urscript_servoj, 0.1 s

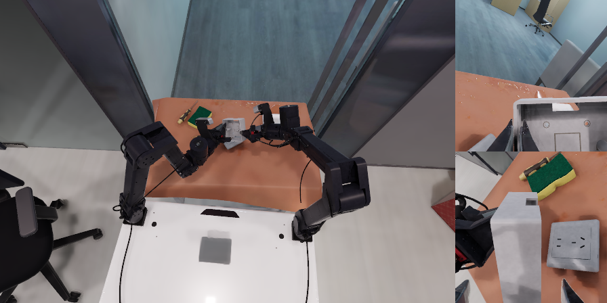R joints 18 86 50 -8 -41 3, 330 -84 179, 30 78 -55, 62 -59 -51, 65. L joints -45 114 34 77 -22 -32, 369 14 144, 91 -41 -11, -30 -80 53, 4. Camera -177 -40 979, 46 3 -89, 9 -100 1
servoj([0.3119, 1.4937, 0.8813, -0.1449, -0.7133, 0.0549]) # right
rq_move(58) # right
servoj([-0.7930, 1.9918, 0.5908, 1.3491, -0.3755, -0.5646]) # left
rq_move(243) # left

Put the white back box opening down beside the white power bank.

servoj([0.3297, 1.5161, 0.8805, -0.0971, -0.7032, 0.0763]) # right
rq_move(57) # right
servoj([-0.7907, 1.9896, 0.5898, 1.3511, -0.3583, -0.5669]) # left
rq_move(255) # left
